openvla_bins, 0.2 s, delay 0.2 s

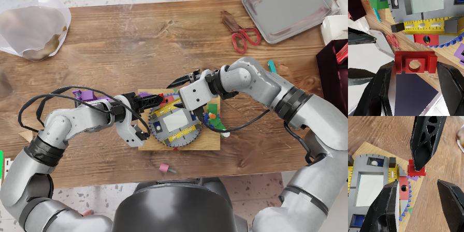R 1 -48 582, -79 19 58, -38 -90 -22, 39. L -51 -37 606, 67 -23 71, -70 13 70, 43. Camera 737, 0 -24 -97

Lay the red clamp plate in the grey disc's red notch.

128 128 128 128 128 128 129 128 128 128 128 128 128 0
